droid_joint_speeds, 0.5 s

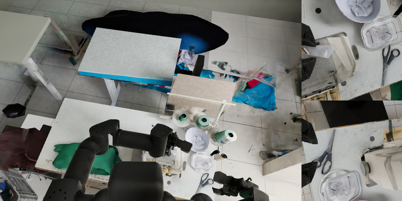R joints 60 -31 -38 -130 20 11 73, 138 -401 214, 11 29 -95, 94 -35 0, 36. L joints -68 1 -94 -97 6 69 -58, 311 -157 229, -8 -18 -98, -90 43 -1, 22. Camera 31 -49 1401, 46 2 -89, 4 -100 0

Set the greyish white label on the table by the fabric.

[0.00, 0.00, 0.00, 0.00, 0.00, 0.00, 0.00, 0.62, -0.33, 0.27, 0.11, -0.44, 0.11, 0.10, -0.26, 0.82]
